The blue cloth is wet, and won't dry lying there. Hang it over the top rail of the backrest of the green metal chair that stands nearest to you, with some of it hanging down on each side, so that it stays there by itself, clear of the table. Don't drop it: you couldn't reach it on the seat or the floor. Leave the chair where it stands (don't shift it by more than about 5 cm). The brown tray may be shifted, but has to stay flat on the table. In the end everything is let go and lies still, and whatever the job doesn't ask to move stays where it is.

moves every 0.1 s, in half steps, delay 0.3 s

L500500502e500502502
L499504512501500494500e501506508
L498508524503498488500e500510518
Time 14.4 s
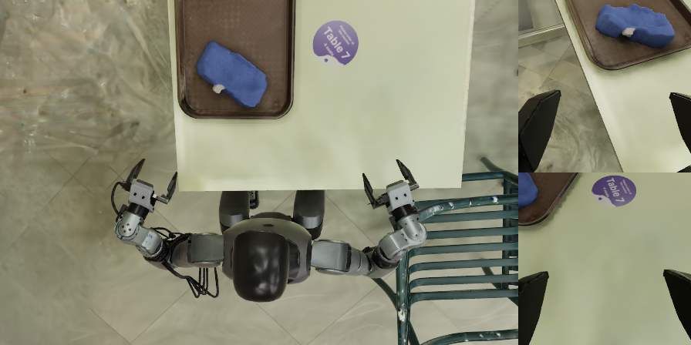C604 R564794179467557575593507536081e565791116 L430798180535557574592495461082e429796119

L500514538504498480500e501514530
L503520550503500474500e502518540
L508528562501502470500e503520550
L517536573497504468500e504520558
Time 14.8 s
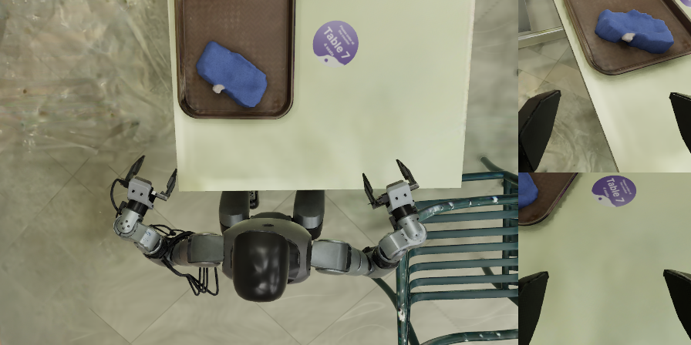C604 R564794179467557575593507536081e565791116 L429799184537553576592490462082e429798122

L526544582493506469500e504518566
L539550589489508469500e507514572
L551554593485510473500e510508577
L564556596482512478500e512502583
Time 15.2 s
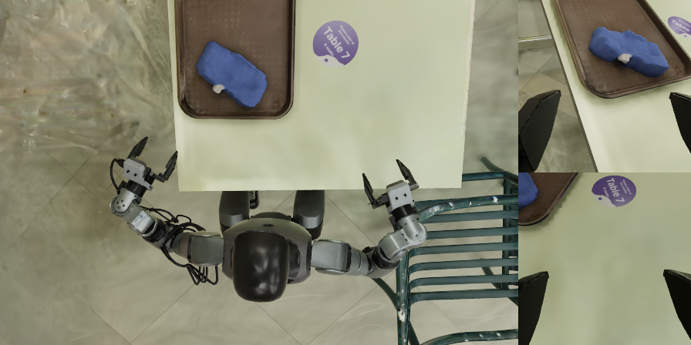C604 R564794179467557575593507536081e565791116 L432804196548544576588472461082e430801133

L575558593478516484500e514496585
L581560587475518492500e518488587
L582558578474518503500e520480584
L577556569473516513500e522474580
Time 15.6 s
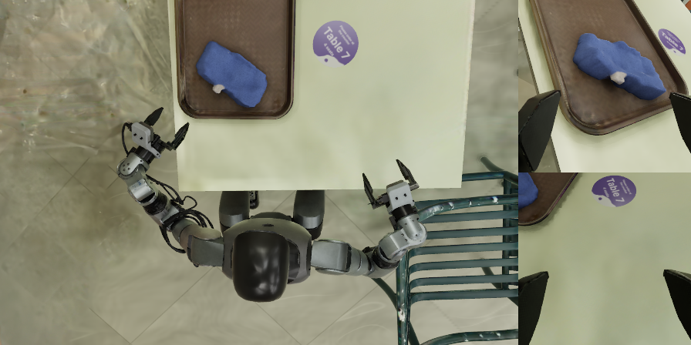C604 R564794179467557575593507536081e565791116 L440812212557543570581457460082e432802145

L566552560474514521500e521468576
L553546551478512526500e523462570
L538540544481510532500e522458564
L522530540485506536500e522456558
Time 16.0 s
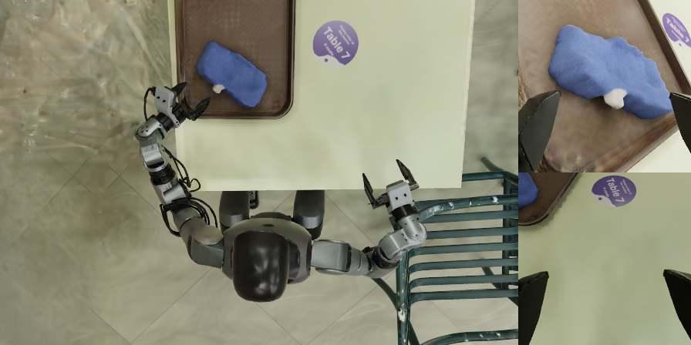C604 R564794179467557575593507536081e565791116 L454823227562556555579453460082e436798162

L505520536488504537500e521456550
L491510533491502535500e520456542
L483502530495500533500e518460536
L480498526499498530500e515466527
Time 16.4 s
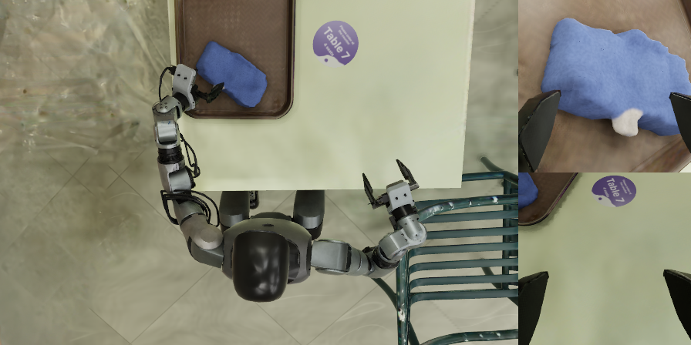C604 R564794179467557575593507536081e565791116 L459829234552572546585463462082e439792171

L484492524500498524500e512474521
L490486519503500514500e508480515
L498484516505500506500e505486508
L503482514506502501500
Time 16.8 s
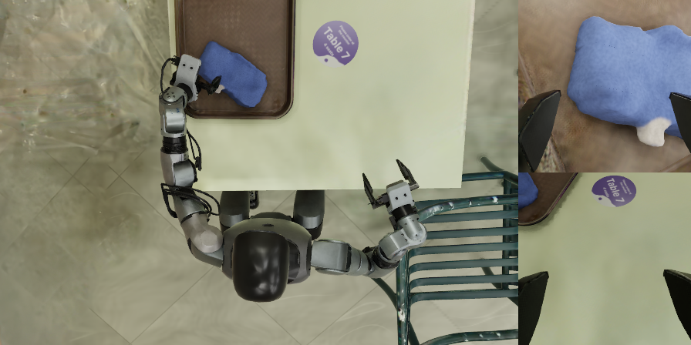C604 R564794179467557575593507536081e565791116 L455832237535584542591480464082e442786177

L503480514506502501500
L506478516508502499500
L506478516508502499500
L505482512
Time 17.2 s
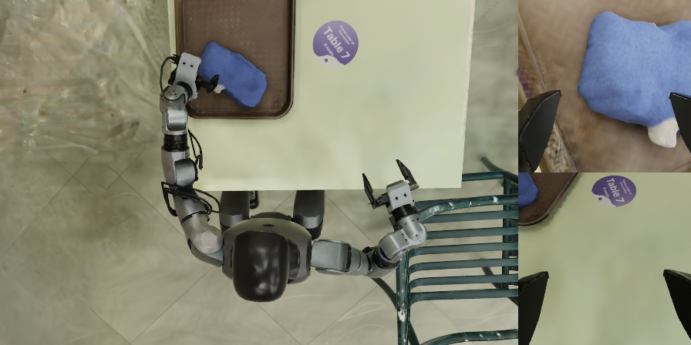C604 R564794179467557575593507536081e565791116 L454833237532585541592482465082e443785178

L505488508
L502494504
hold
hold
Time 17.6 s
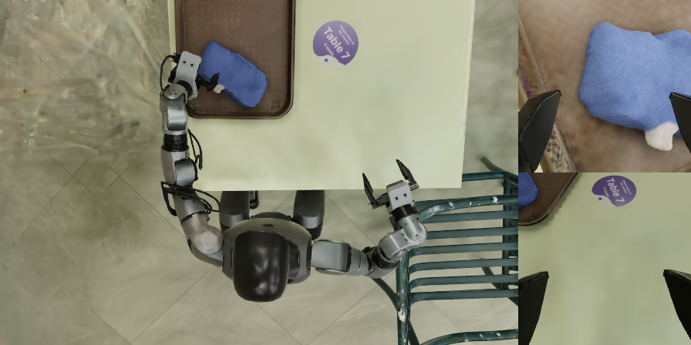C604 R564794179467557575593507536081e565791116 L454830239533584543591482464082e443784178

hold
L500500502500500500493
L500504504502498500493
L500508504
L502510504502498500500
L502512500
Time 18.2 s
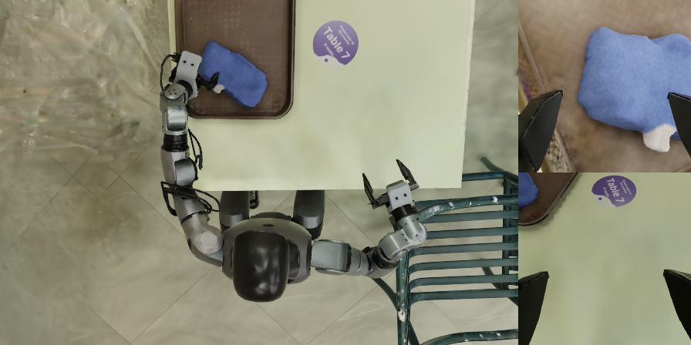C604 R564794179467557575593507536081e565791116 L454830240533584544592483464076e443784178

L500514500500498502500
L500514500
L502514500502498502500
L500514500
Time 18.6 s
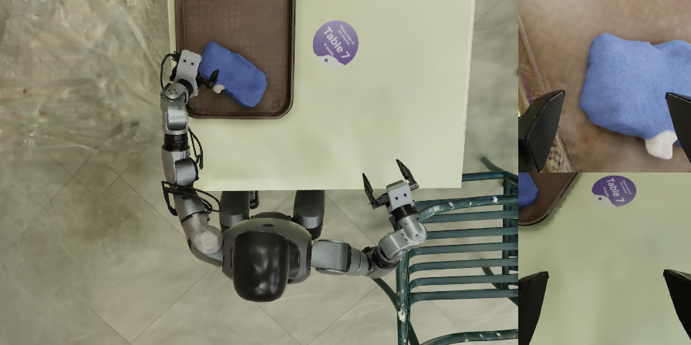C604 R564794179467557575593507536081e565791116 L455830241532583546592484464076e443785178

L502510504502498500500
L504510504
L502512500500498500500
L500510502
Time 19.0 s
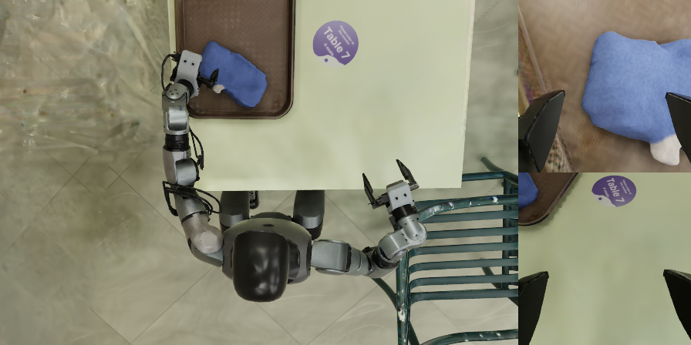C604 R564794179467557575593507536081e565791116 L455832241531582547593485465076e443785178

L500510500502500502500
L502514500
L502512500
L502514500500498502500
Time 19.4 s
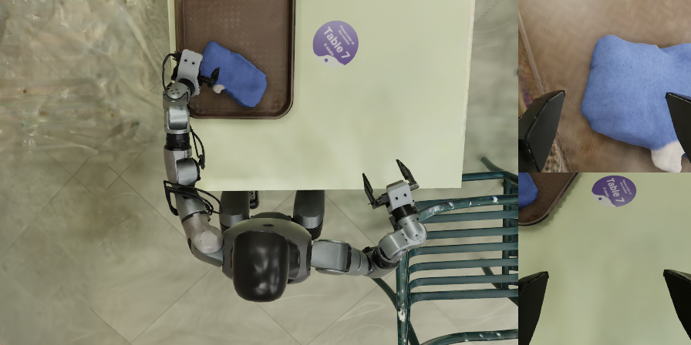C604 R564794179467557575593507536081e565791116 L455833242531582548593485466076e444786178

L502512500
L502510498
L500512498
L500514496
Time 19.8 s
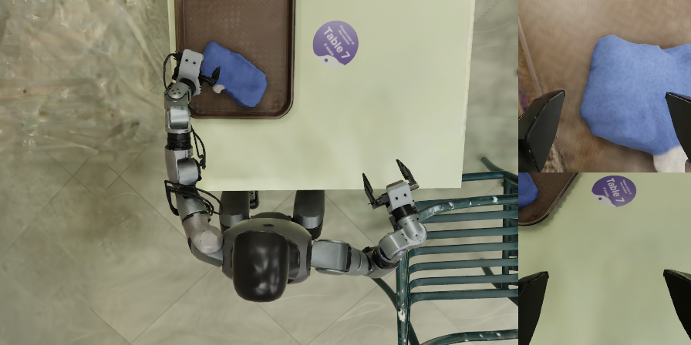C604 R564794179467557575593507536081e565791116 L455834242530581549593485467076e444786178

L500516496
L502514496
L501516494
L502514496
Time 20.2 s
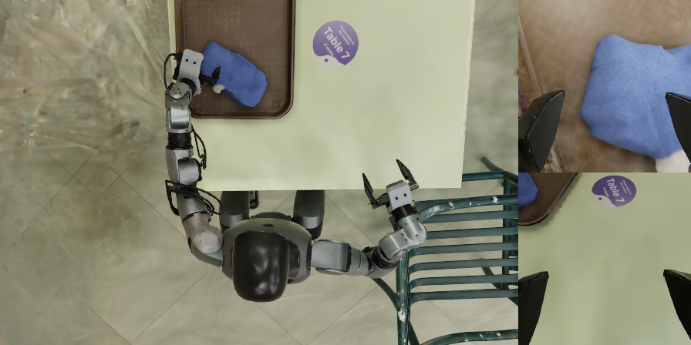C604 R564794179467557575593507536081e565791116 L455835243530581550593485467076e445787178

L499516494
L499518494
L500516496
L499518494
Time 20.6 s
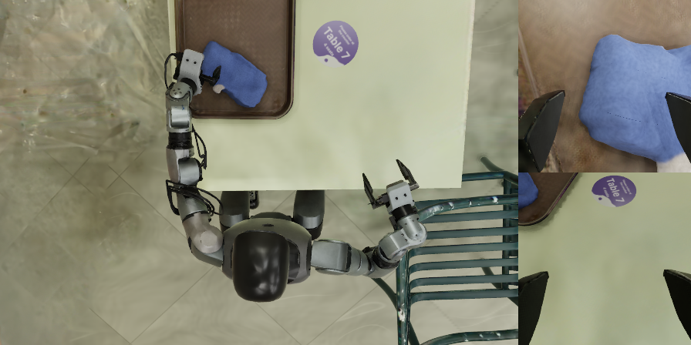C604 R564794179467557575593507536081e565791116 L455836243531581550593485467076e445787178

L499516494
L500514496
L499516494
L501516494
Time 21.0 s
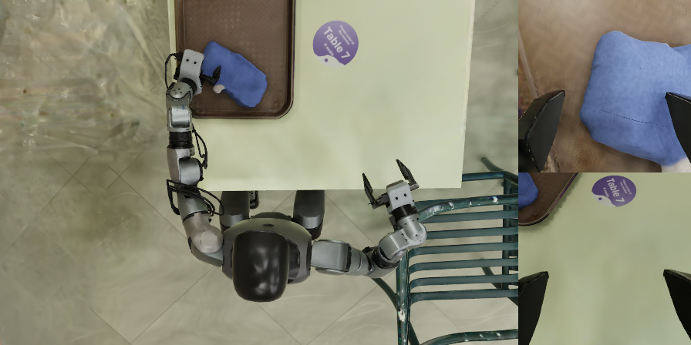C604 R564794179467557575593507536081e565791116 L455837243531581550593485467076e446787178

L501516494
L499518494
L499520492
L499520492
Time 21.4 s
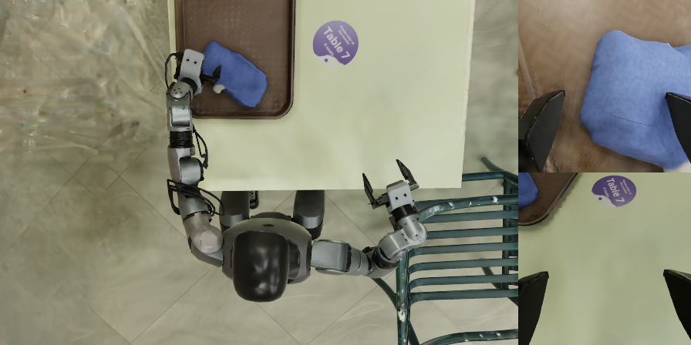C604 R564794179467557575593507536081e565791116 L455838243531580551593485467076e446787178

L497520490
L500500500500500500500
L500500500
hold
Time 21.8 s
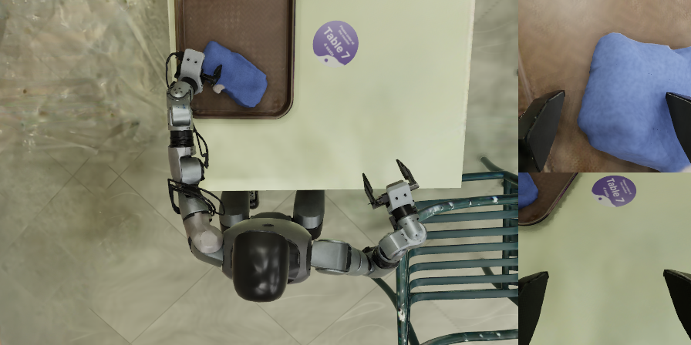C604 R564794179467557575593507536081e565791116 L456839243532580551593484467076e446787178

L498504498
L498512496
L497518494
L497522492
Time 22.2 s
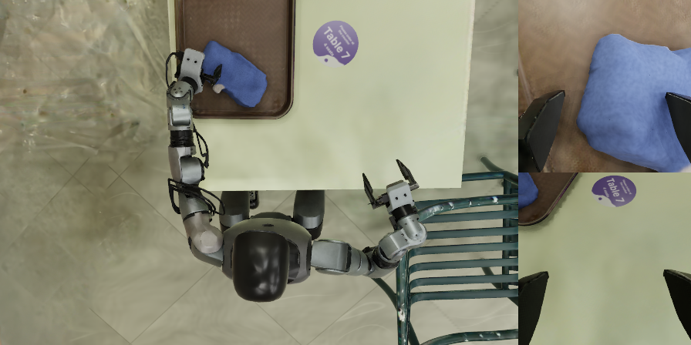C604 R564794179467557575593507536081e565791116 L456838244532579552593484467076e446787179

L497526488
L497526486496500502460
L497528486494500503460
L490528483490498505460
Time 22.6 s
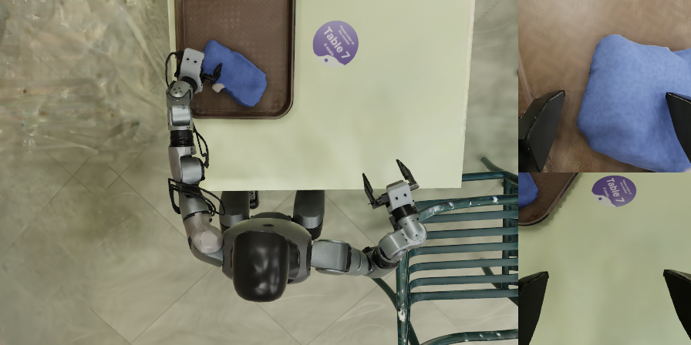C604 R564794179467557575593507536081e565791116 L456839244533578553593484466076e447787179

L494532476488500503460
L496486478488500503460
L496440478490500503460
L510400477494508503490
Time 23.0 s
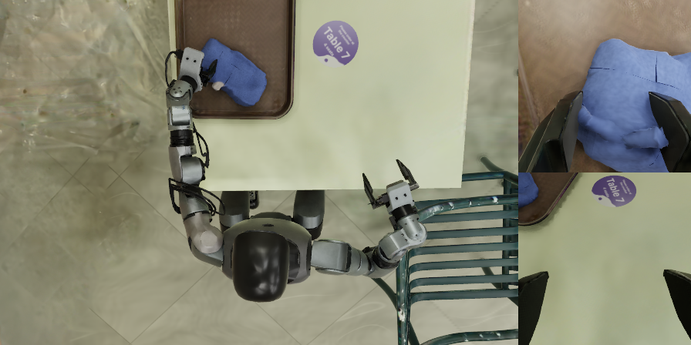C604 R564794179467557575593507536081e565791116 L456838246533576555593484466048e446787178

L527376485504518502464
L542372482510532503471
L550376479513540505491
L560384472513542507500
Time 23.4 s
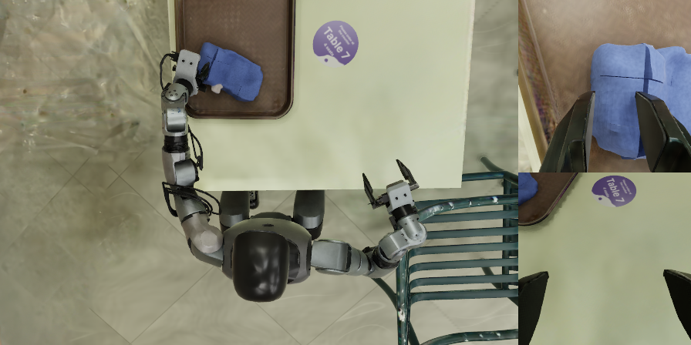C604 R564794179467557575593507536081e565791116 L455823243532579553592487463010e442784178

L567390469511542507500
L546436475504528504500
L521480486500512500500
L503506494
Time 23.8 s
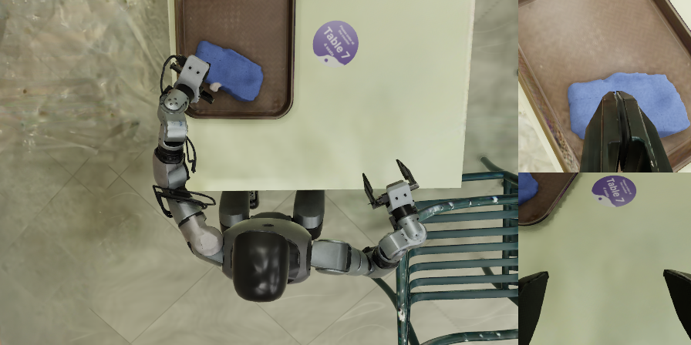C604 R564794179467557575593507536081e565791116 L464799240542574552581496441000e438777179

L502504496
hold
hold
hold
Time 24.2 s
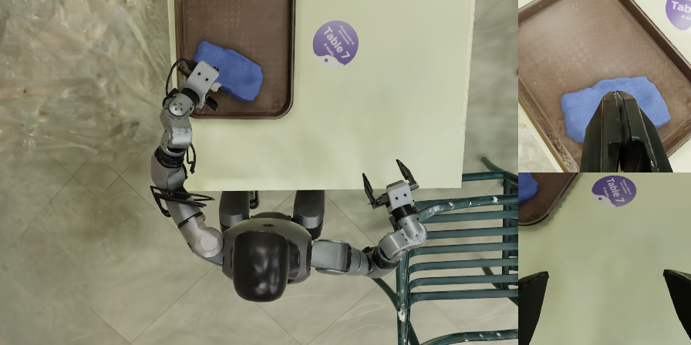C604 R564794179467557575593507536081e565791116 L467796239544574550577497437000e438773179

hold
hold
L500514500496498502540
L500526500496494502540
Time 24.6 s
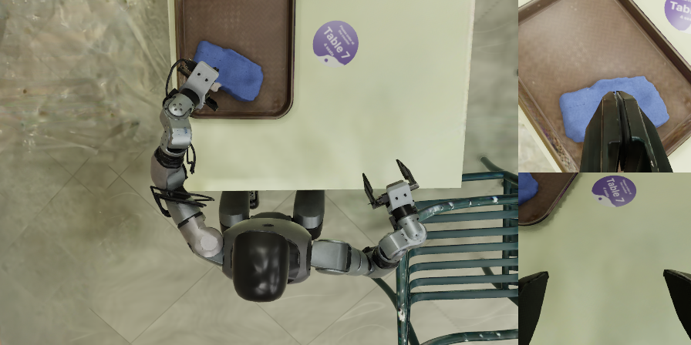C604 R564794179467557575593507536081e565791116 L467797239544574550578496437000e438774179

L498534500494492505540
L496532498496492504524
L498528500496492504511
L496532500496492504500
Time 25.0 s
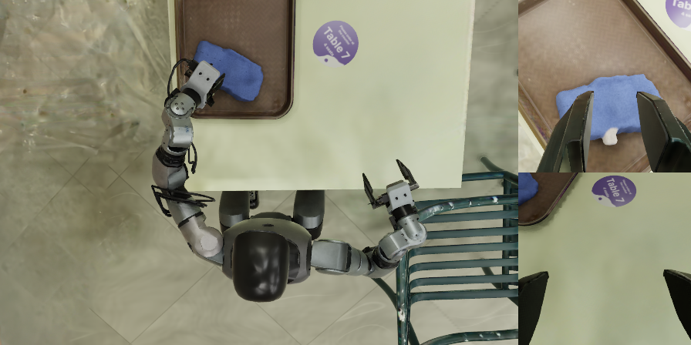C604 R564794179467557575593507536081e565791116 L467801238543576549579495439045e439776179

L496530502497492506500
L492530503499492506500
L494530503497490506500
L492532501497490506500
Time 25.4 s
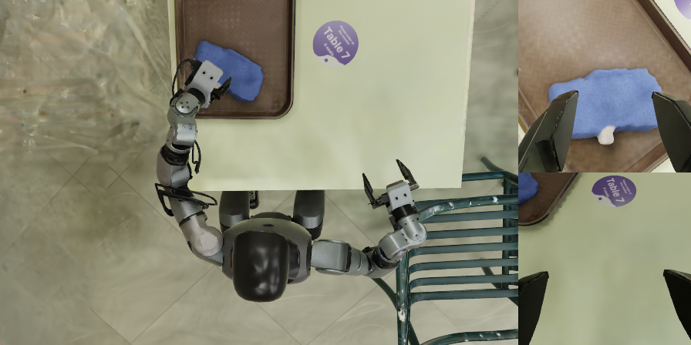C604 R564794179467557575593507536081e565791116 L468806237540578548581494442055e441779179

L494532501497492506500e502508498
L492534501497490506500e498508496
L500532500496494502500
L500534500496494504500
